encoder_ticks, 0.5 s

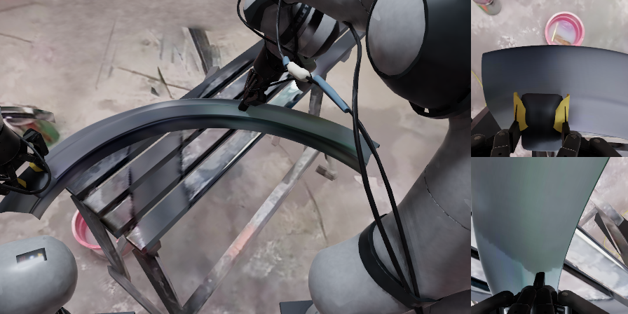R joints -1 6 9 -127 32 127 77, 516 -114 1006, -6 43 -90, -100 -1 6, 0. L joints 24 -46 -9 -172 -17 132 -29, 299 351 1009, 14 -6 -99, 82 -55 15, 51. Camera -132 -25 1602, 62 -7 -78, -7 -100 4
2039,2111,2149,606,2412,3498,2923,0,2323,1528,1947,91,1859,3545,1721,51

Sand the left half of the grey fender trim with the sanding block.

2041,2128,2150,597,2413,3515,2912,0,2321,1540,1949,90,1843,3560,1740,11
